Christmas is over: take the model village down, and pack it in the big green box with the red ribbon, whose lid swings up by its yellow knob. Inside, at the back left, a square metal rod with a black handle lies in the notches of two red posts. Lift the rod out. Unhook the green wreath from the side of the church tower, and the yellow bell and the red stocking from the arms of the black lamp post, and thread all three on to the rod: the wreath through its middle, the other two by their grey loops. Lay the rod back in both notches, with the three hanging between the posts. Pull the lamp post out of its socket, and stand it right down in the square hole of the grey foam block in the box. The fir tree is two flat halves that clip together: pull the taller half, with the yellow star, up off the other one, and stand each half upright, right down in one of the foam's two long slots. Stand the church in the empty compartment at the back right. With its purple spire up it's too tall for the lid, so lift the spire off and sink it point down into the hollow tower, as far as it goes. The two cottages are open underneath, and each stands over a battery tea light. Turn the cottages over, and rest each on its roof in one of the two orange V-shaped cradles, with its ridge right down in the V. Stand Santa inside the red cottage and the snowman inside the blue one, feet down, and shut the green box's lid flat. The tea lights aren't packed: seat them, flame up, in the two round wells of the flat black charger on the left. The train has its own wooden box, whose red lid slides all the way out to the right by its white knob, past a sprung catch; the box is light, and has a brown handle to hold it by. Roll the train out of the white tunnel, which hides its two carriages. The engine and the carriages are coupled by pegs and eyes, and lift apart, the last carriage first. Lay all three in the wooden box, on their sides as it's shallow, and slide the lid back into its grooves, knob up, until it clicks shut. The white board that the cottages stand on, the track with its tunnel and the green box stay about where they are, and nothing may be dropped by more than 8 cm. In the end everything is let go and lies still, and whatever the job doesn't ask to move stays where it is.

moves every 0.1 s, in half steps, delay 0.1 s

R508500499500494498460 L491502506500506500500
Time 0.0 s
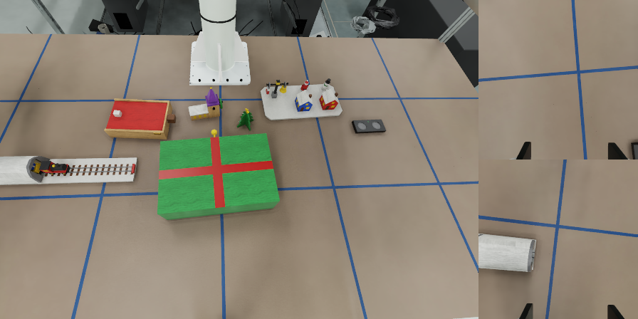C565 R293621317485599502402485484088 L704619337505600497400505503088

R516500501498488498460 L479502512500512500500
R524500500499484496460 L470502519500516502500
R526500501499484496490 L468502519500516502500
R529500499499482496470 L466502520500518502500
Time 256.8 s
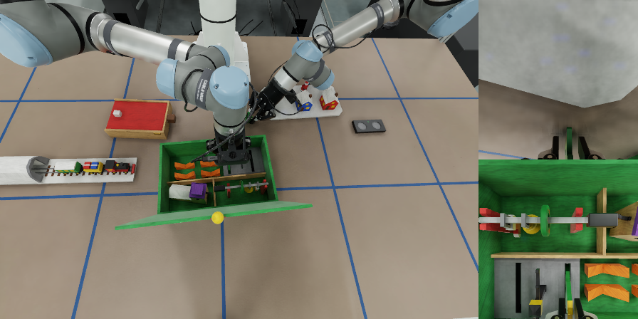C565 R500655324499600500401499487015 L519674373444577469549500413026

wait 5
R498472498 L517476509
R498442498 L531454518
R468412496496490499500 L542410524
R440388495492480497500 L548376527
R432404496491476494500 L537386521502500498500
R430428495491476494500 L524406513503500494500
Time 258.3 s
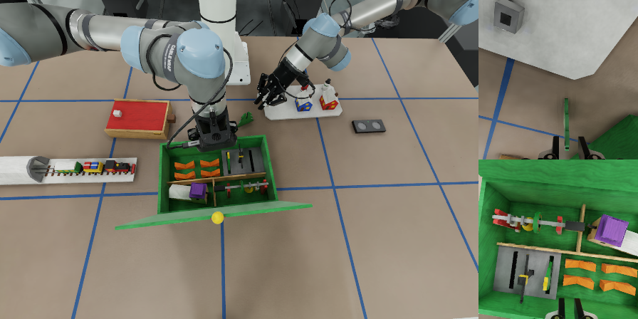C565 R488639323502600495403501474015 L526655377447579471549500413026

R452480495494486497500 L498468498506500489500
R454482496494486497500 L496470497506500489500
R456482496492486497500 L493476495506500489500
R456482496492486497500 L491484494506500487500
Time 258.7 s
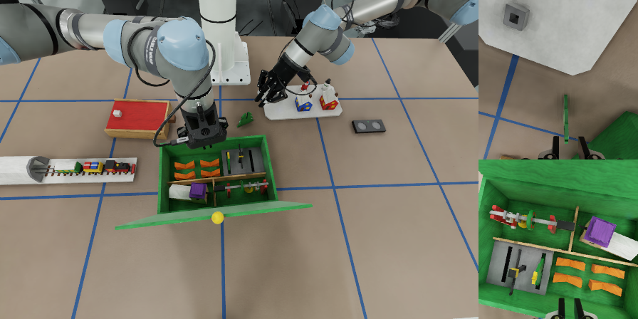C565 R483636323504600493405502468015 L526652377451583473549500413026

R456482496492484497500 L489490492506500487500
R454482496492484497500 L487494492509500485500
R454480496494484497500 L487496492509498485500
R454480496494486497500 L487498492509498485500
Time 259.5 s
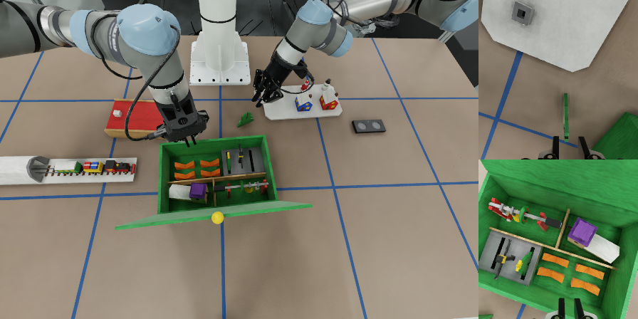C565 R472632322508599489410503457015 L523651375461590478549500413026

R456482496492484497500 L485498491509500485500
R456482496492484497500 L485496491509500485500
R454482496492484497500 L487496492509500485500
R454480496492484497500 L487496492509500485500
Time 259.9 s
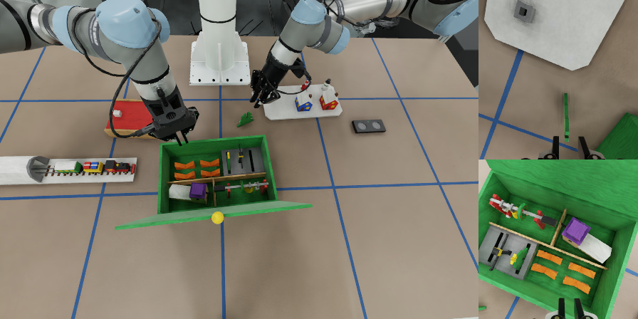C565 R466630322510599487413503451015 L521651375467592482549500413026

R454480496494486497500 L487498492507500485500
R456480496495486495500 L487498492506500487500
R456482496495486495500 L487498492506500487500
R456482496495486495500 L489500492506500489500
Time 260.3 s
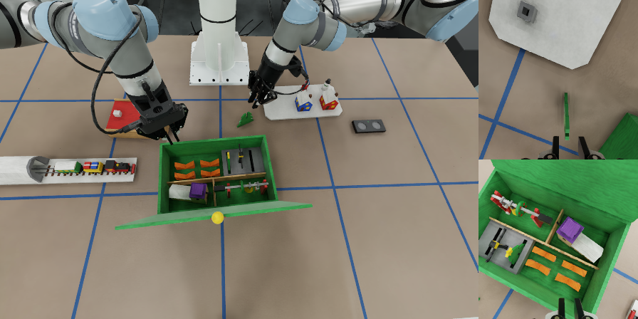C565 R461628321513598485416503446015 L520651374472595484549500413026

R456482496494486497500 L491500492506498489500
R456480498494484497500 L493500495506498489500
R456480498494484497500 L493500495506498489500
R456480498492484497500 L493500495506500489500
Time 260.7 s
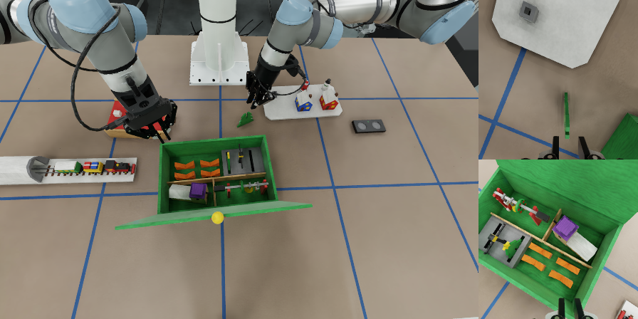C565 R455626321515598484420503440015 L519651373477596487550500413026

R454480496493484495500 L493500495506500489500
R456482496493486495500 L493500495506500489500
R456482496495486495500 L495500495503500492500
R456482496494486497500 L497500495
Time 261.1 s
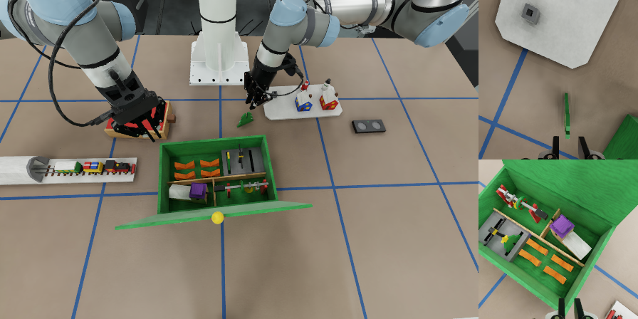C565 R450623321518597482424502435015 L518651373481598489550500413026

R456482496494486497500 L499500496
R456482498494486497500
R458482498494486497500
R460482497494486497500
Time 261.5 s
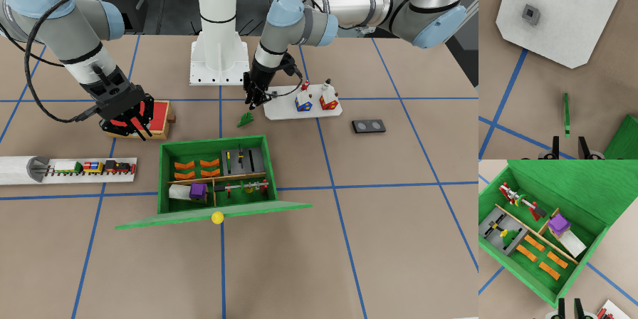C565 R445621320520596482428502431015 L518651373482598490550500413026

R462482497494486497500
R466484498494488497500
R468486498494488497500
R474488497496492497500
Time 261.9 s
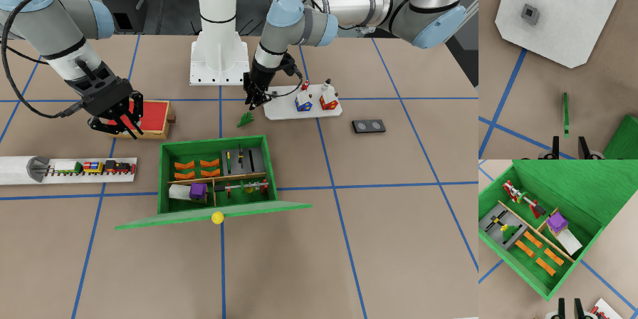C565 R440619320522596481432501427015 L518651372482598490550500413026

R476490498496492497500
R478490498496492497500
R480492498496494497500
R482492499496494497500
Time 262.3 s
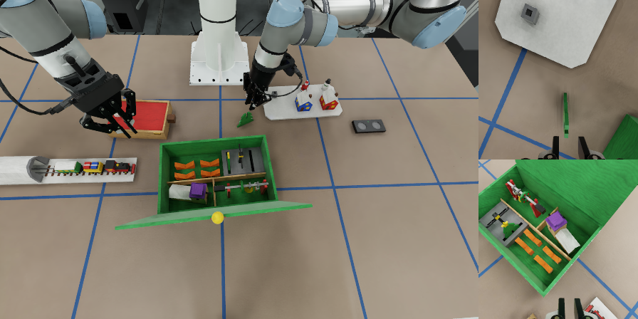C565 R437618320524595480434501425015 L518651372482598490550500413026

R484492497498494498500
R484492497498494498500
R486492497
R488494498
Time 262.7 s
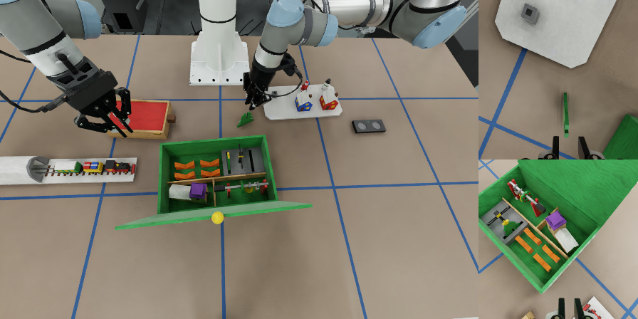C565 R435617320525595480436501423015 L518651372482598490550500413026

R488494498498496500500
R490496498
R490496498
R492496499498496500500
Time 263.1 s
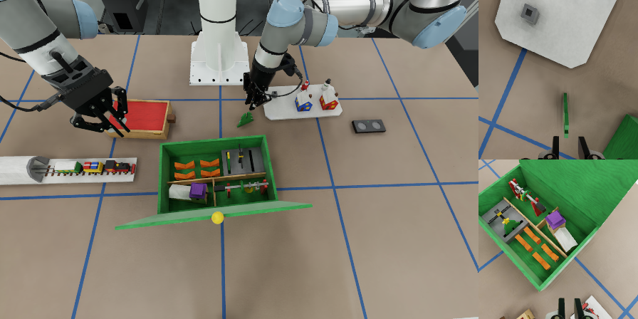C565 R434617320525595480437500422015 L518651372482598490550500413026

R492496499
R494496499
R494496499
R494496499498498498500
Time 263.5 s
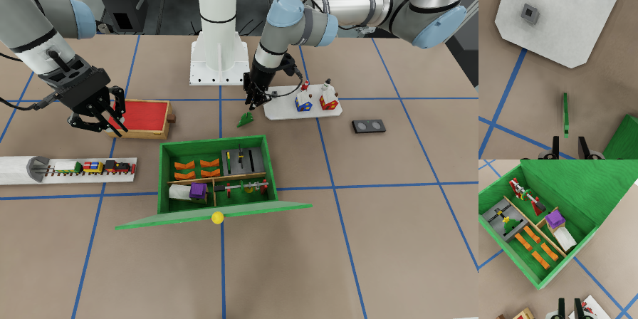C565 R433616320526594480438500422015 L518651372482598490550500413026

R492496499
R492496499498496498500
R492496499
R492496499
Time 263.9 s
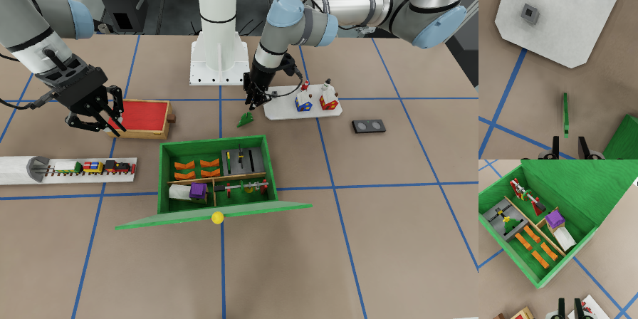C565 R432616320527594479439500421015 L518651372482598490550500413026

R494496499
R496496499
hold
hold
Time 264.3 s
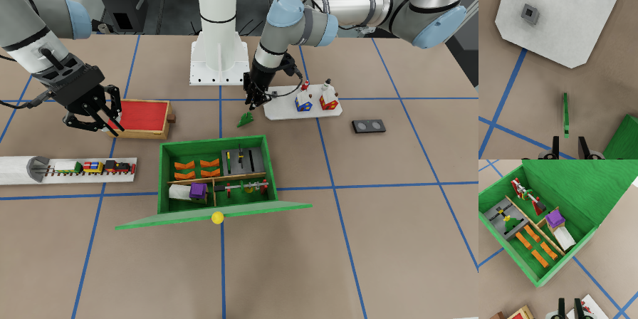C565 R431616320527594479439500421015 L518651372482598490550500413026

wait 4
L498510500
L496518497
L494526497
L493530495
L495526495
